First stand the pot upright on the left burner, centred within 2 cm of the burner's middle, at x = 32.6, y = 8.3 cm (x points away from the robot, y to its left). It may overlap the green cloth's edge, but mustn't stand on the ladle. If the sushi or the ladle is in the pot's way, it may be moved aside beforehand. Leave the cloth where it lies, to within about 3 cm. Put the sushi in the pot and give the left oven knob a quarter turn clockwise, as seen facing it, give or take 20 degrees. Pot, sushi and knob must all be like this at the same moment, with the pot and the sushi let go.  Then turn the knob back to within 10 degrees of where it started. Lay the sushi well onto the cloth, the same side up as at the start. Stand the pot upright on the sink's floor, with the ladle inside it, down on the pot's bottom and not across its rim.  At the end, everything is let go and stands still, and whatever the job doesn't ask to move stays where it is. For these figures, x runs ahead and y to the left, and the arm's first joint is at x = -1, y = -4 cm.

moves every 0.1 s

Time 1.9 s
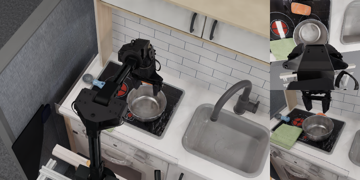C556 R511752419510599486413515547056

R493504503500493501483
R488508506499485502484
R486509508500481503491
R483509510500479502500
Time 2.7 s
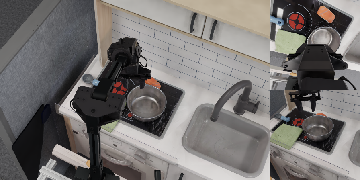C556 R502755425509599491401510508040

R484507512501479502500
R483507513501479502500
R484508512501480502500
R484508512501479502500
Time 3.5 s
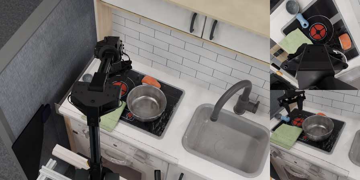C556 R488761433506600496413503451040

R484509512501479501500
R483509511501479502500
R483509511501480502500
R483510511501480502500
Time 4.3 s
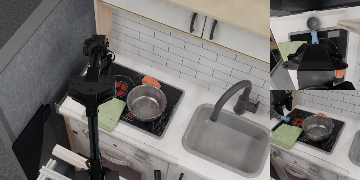C556 R477768440501600499445499416040

R495507504501492500500
R495507504501493500500
R495507504501493501500
R495507504501493501500
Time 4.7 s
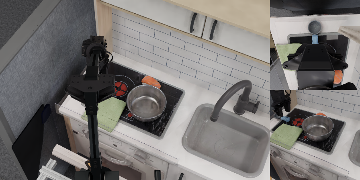C556 R475770441500600499451499413040

R496507504500493500500
R496505503501495500500
R498503502501497500500
R499502501
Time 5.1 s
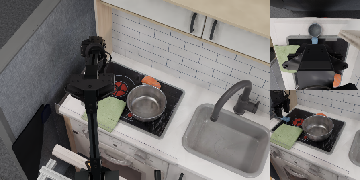C556 R474771442500600499455499411040

R500502500
hold
hold
hold
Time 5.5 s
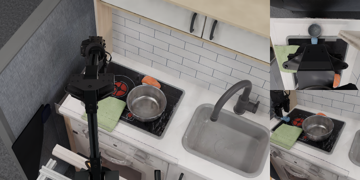C556 R474771442500600500456500410040

hold
hold
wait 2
R497505500499501500500
R494510499498503500500
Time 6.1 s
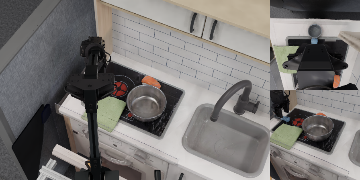C556 R473772442500600500457500410040

R494508499499503500500
R497508499
R499508499
R500509499
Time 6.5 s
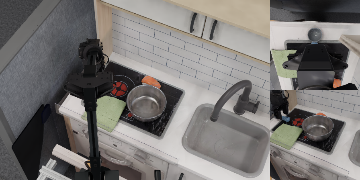C556 R472775443500600501457501410040

R500509498
R500509498499501500500
R500508498
R500508498
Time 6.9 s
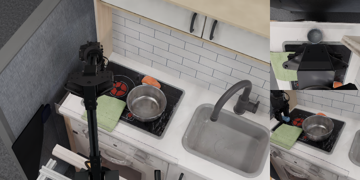C556 R472778443500600501457501410040

R500505498
R500502499
hold
hold
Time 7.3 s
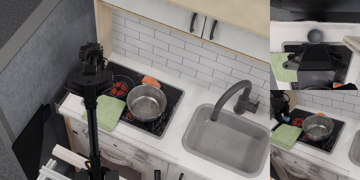C556 R472779443500600500457500410040

R500501499499500500460
R500501499499500500460
R500500500500501500475
R500500499500501500482
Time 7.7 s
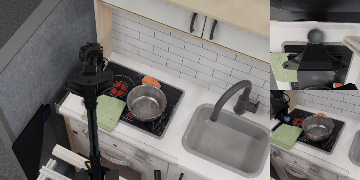C556 R472779443500600500457500410019

R500500499500500500482
R500500500500500500482
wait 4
R503489501500501500490
R505478502501503500490
R514475498501506499490
R520474494501508499490
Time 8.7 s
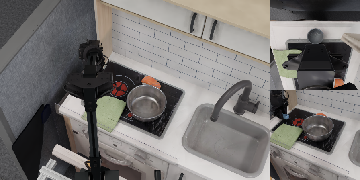C556 R473774442500600500454500411019

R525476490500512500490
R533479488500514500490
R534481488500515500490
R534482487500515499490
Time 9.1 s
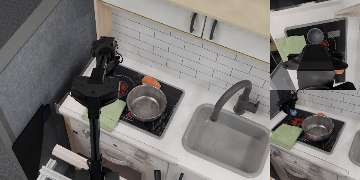C556 R484766438500600500439500421019

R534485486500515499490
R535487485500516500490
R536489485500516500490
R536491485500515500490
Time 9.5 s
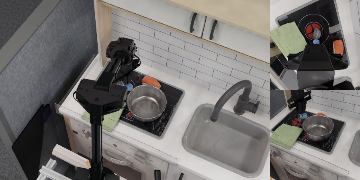C556 R497762433500600501424500435003

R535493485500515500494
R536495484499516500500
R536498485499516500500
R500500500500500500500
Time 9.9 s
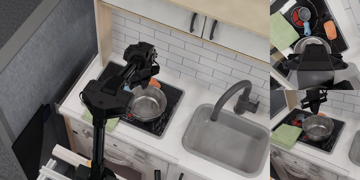C556 R509761428500600500413500451000

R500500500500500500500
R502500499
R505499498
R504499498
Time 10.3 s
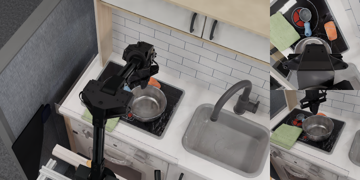C556 R508761429500600500414500449000

R503499499
R502499499
R502499499
R492499503501499500540
R481498507503498501540
R475499509503497502537
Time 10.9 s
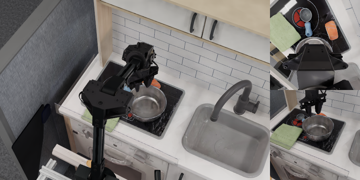C556 R507762428499600500413499451031

R475499510504496501517
R479499508503496501505
R486498506502498501500
R489499506
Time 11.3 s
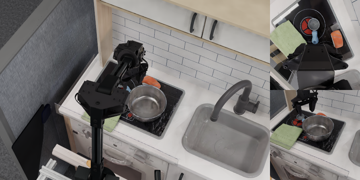C556 R499762431497600503415499448047

R489499506502499500500
R489499506503498501500
R489499506502498501500
R491499505
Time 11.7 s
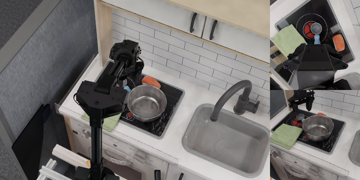C556 R496762432496600504415499447047

R491499506502498500500
R491499505
R494500504
R496499503
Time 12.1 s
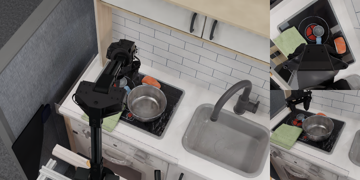C556 R494762433496600505416499445047

R498499502
R498499502
R498499503
R498499503
R498499502
hold
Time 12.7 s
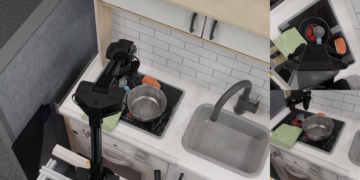C556 R494762433496600505416500445047

hold
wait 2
R501509509498497499500
R502517518495495498500
R506520513495495498500
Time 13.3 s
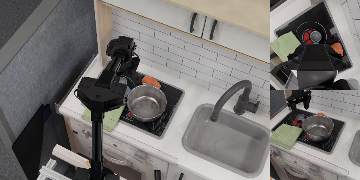C556 R494765438497600504417500444047

R509519503495496498500
R511518493497498498500
R511517489498498498500
R510514488
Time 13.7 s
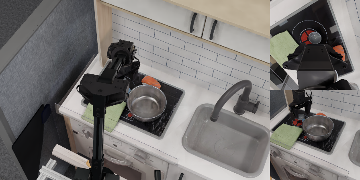C556 R495771438499600501419500441047

R506515491
R505514495
R503513497
R503511497
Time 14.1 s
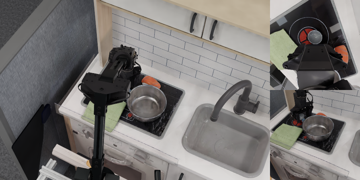C556 R496775437499600501419500441047

R503510496
R503510497
R503510497499499501500
R502509497
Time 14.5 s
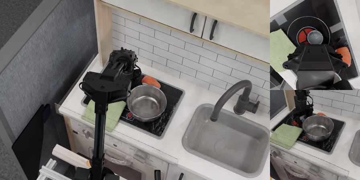C556 R496778436499600501420500440047

R503506497
R503503497
R502502498
R502502498
R502502498
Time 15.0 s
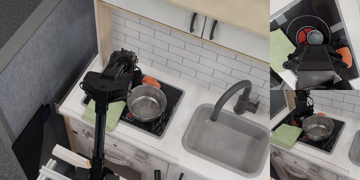C556 R496779436499600501420500440047

R502502498
R502501498
hold
hold
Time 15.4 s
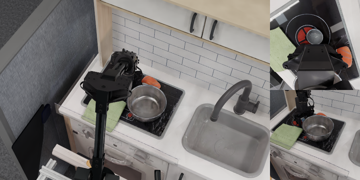C556 R497779436499600500420499440047

hold
hold
R500500500500500500460
R499500500500500500460
R500500500500500500467
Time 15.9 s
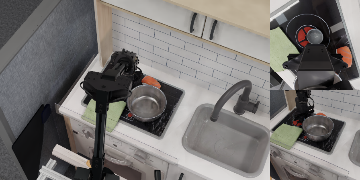C556 R497779436499600500420499440019

R500500500500500500482
R500500500500500500482
R500500500500500500482
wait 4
R499489502
R497478505501500499490
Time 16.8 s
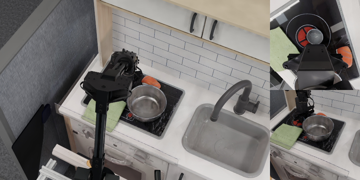C556 R497779436499600500420499440019

R491472511501504499490
R486470519501509499490
R493473515501511499490
R498477507502510499490
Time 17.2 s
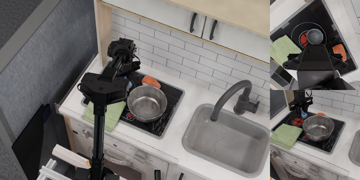C556 R494770439498600499413498451019

R511479493500514499490
R519478485500516499490
R525482480500516499490
R530486477500516499490
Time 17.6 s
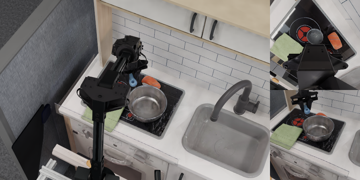C556 R501762435499600501405499469019

R532491478500515499490
R533493479500515499490
R534496481500515499490
R535499482500514499490
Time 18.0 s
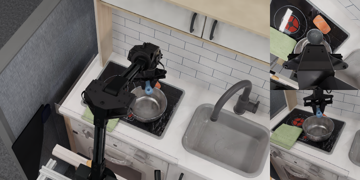C556 R512761428499600501401499485019

R536502484500515499490
R536503487499515500490
R537507493500517500490
R537511497500519499490
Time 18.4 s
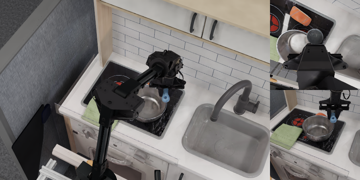C556 R527763423499600501400499508019

R527514508500518499490
R517517518500516499490
R508519522500513499490
R502518520500510500490
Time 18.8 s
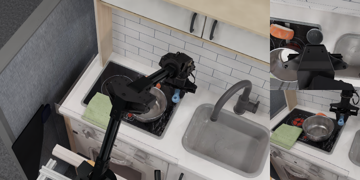C556 R534770427499600501405499531019

R499514517500507499490
R498509513500504499490
R498508508
R499508505500501499490
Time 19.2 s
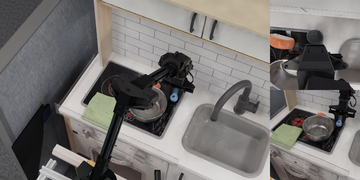C556 R534775431499600500407499537019

R498508504
R498507504500501500490
R498506504
R498507503
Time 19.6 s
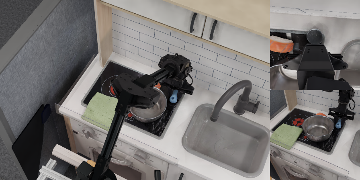C556 R534778431499600500407499538019

R497507503500502500490
R498505503
R498502503
R498500503
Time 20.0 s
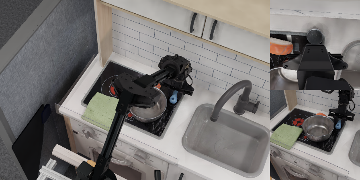C556 R534779432499600501408499539019

R499500503
R499501503
R498501502
R498501502
R499501501
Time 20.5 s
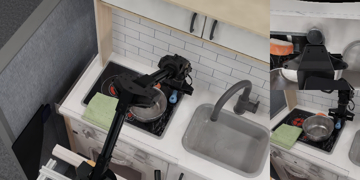C556 R534779432499600501408499539019

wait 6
R500500500500500500522
R500500500499500500522
R500500500500500500517
R501498500
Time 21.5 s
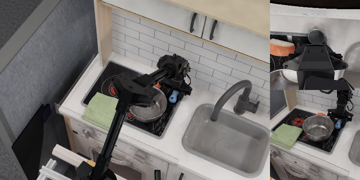C556 R533780433499600500408499539039

R502498500
R501498499
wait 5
R503488500
R505477500501500499500
R507473492502499502500
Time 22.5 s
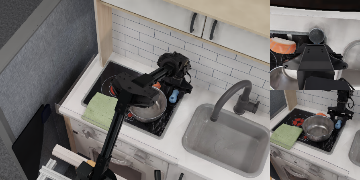C556 R533776432498600500408498538039

R510472485503498504500
R507476476503498506500
R505478470503497508500
R495483473503497508500
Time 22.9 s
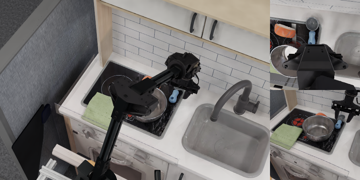C556 R535767426491599504406490533039

R490490480502498505500
R487492485501498504500
R490493489501498504500
R490497493501498503500
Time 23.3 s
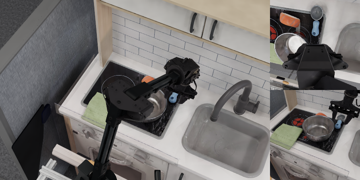C556 R531764419484599506406483530039

R491500495501498502500
R491501497
R492501498501498501500
R492501499
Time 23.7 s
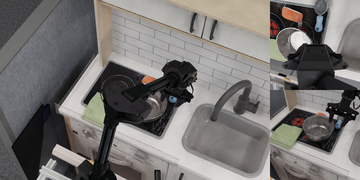C556 R528765417481598505406481529039

R492501500502498501500
R493500499
R497500500
hold
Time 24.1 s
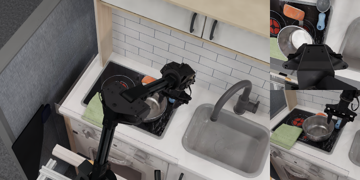C556 R526765416480598506407479529039

hold
hold
R497507500501499500495
R494514498500499501495
R493514497
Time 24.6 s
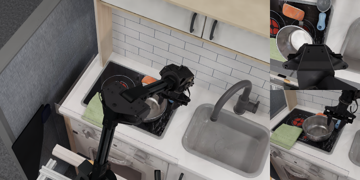C556 R526767416481598507406479529035

R495513499
R495512501
R495511500
R496510500
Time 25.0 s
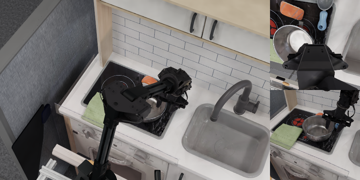C556 R525771416481598507406479529035

R497509500
R496509500
R496509500
R497506501
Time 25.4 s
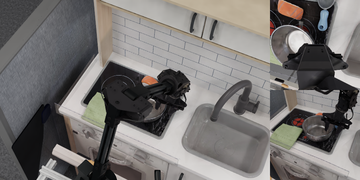C556 R524773416481598507406479529035

R498504501
R499503500
R499502500
R499502500
R499502500
R499502500
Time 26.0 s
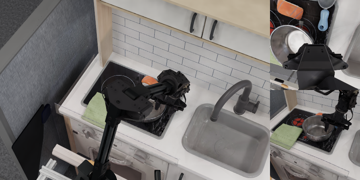C556 R524774416480598507406479528035

hold
hold
R499500500500500501465
R499500500499500501465
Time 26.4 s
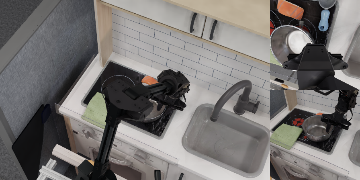C556 R524774416480598507406479528013

R500500500499500500480
R500499500500500500495
R500500500500500501495
R500499500500500500495
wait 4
R502489502
R503479503501500498495
